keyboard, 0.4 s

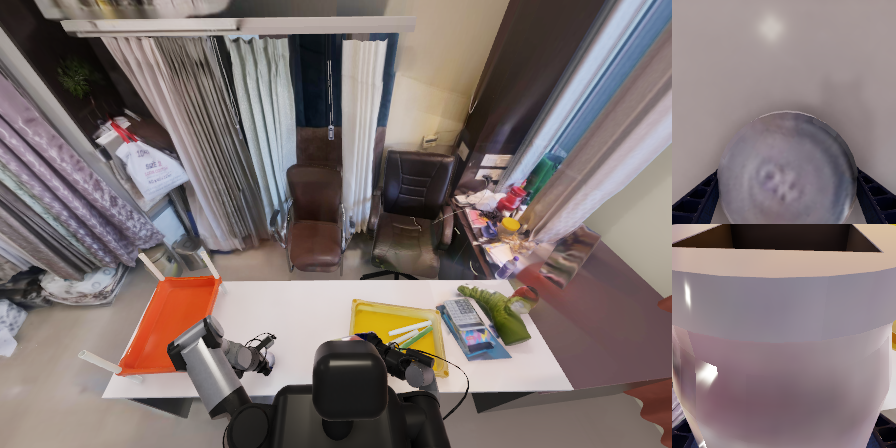R 105 1131 377, -69 47 54, -7 70 -71, 85. L -302 1287 357, 24 93 27, 74 0 -67, 82. Camera 1302, 1 72 69, 100 -2 0

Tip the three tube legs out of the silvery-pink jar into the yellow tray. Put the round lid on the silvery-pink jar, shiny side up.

R> x41 L> r46 x41
